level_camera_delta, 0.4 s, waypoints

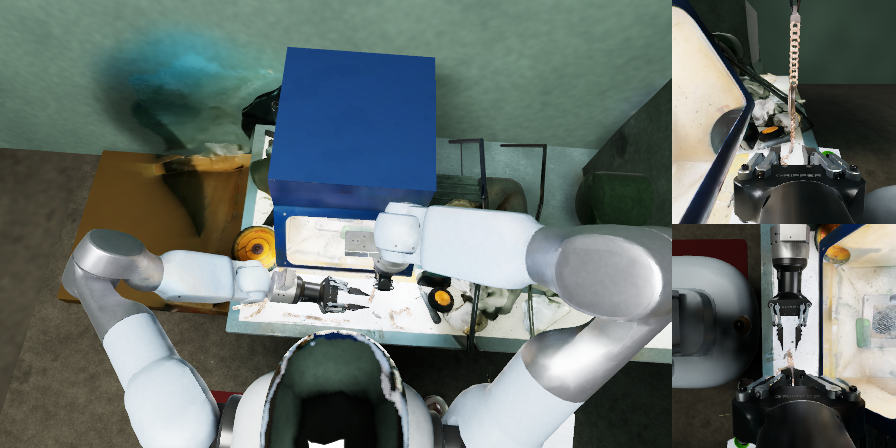R 109 1009 292, -4 100 0, 8 0 100, 4. L 97 1180 294, 95 31 -7, -8 1 -100, 30. Camera 1299, 2 92 39, 100 -2 0

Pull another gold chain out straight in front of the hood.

R500500500500500500498 L503500500500499500472
